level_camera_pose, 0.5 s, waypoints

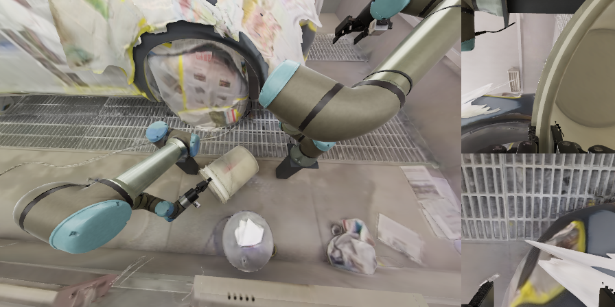R 502 321 704, 2 88 48, -100 0 5, 88. L -155 833 204, 73 4 68, -3 100 -2, 12. Camera 1147, -2 90 43, 100 2 0
R625580426502588548400500505088 L461708301573504568497600498012

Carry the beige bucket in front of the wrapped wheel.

L460709301573503568498600498000
